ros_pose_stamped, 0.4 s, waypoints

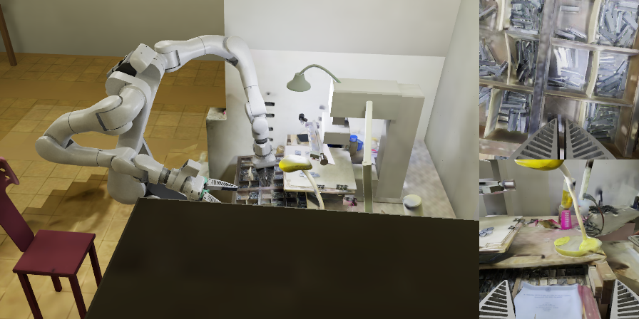R 357 -261 155, 94 0 -35, -1 -100 -2, 119. L 464 192 -111, 13 0 -99, 98 17 13, 7. Camera 514 -1551 1217, -8 82 -56, 99 10 0
right_pose: {position: {x: 0.3573, y: -0.2609, z: 0.1546}, orientation: {x: -0.822, y: 0.009, z: -0.570, w: 0.006}}
right_gripper: {position: 0.1191}
left_pose: {position: {x: 0.4643, y: 0.1920, z: -0.1114}, orientation: {x: 0.644, y: 0.762, z: 0.045, w: 0.050}}
left_gripper: {position: 0.0065}

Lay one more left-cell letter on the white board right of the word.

left_pose: {position: {x: 0.4646, y: 0.1902, z: -0.1257}, orientation: {x: 0.645, y: 0.761, z: 0.044, w: 0.050}}
left_gripper: {position: 0.0082}
